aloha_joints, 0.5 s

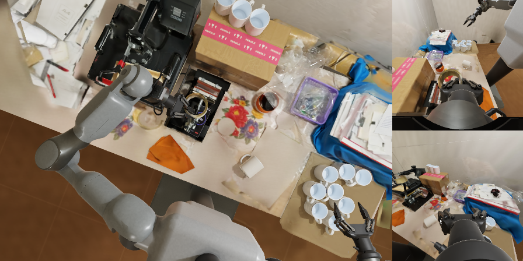R joints 41 -55 -66 123 55 -33 -52, 289 -452 359, 74 32 -59, 38 -92 -3, 89. L joints 15 -19 8 -106 -29 25 82, 381 194 345, -3 -69 -72, -100 4 0, 15. Camera 284 145 1331, 5 2 -100, 37 -93 0
[0.264, -0.328, 0.135, -1.843, -0.513, 0.429, 1.431, 0.16, 0.709, -0.955, -1.152, 2.147, 0.965, -0.568, -0.910, 1.00]

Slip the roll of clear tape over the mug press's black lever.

[0.196, -0.294, 0.221, -1.820, -0.552, 0.387, 1.416, 0.00, 0.709, -0.955, -1.152, 2.147, 0.965, -0.568, -0.910, 1.00]
